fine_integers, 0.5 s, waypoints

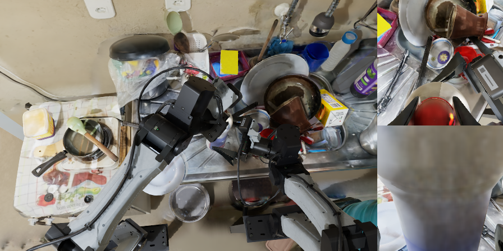R 267 -70 181, 47 88 -13, 88 -47 -3, 97. L 281 -58 299, 42 -62 -66, -82 -57 1, 27. Camera 3 46 884, 40 -2 -92, -9 -100 -1
26719,-6994,18089,-16819,-9807,-14554,9719,28115,-5781,29929,22713,-11785,10168,2681

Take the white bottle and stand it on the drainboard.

27571,-6470,18289,-16877,-9603,-14898,9276,28196,-5657,29774,22949,-11695,10117,0
